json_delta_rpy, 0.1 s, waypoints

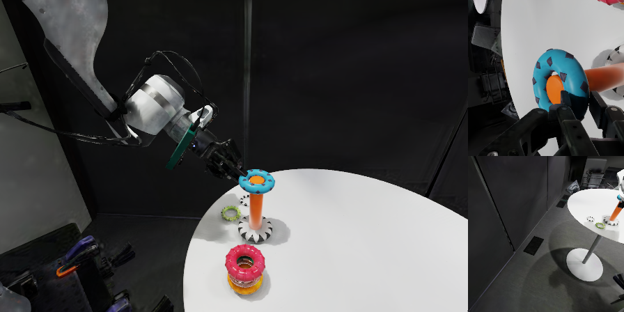R 565 -115 197, 33 -75 -58, -24 53 -81, 27. Camera 186 -484 542, 61 63 -47, 72 -70 -1

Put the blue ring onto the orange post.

{"arm": {"position": {"x": 4.2, "y": -1.4, "z": -66.1}, "rotation": {"roll": -0.5, "pitch": -0.4, "yaw": 1.1}, "grip": 0.16}}
